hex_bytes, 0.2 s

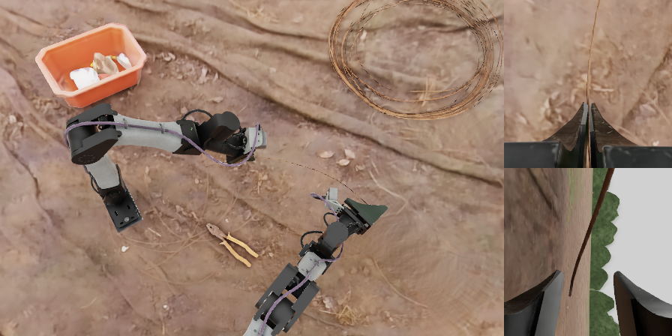R 371 1212 342, 73 3 68, 2 -100 2, 46. L 1 1178 495, 79 62 3, 4 0 -100, 2. Camera 1381, 0 93 36, 100 0 0

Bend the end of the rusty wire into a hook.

84C7E08068008008007CE800800800800800800FF6
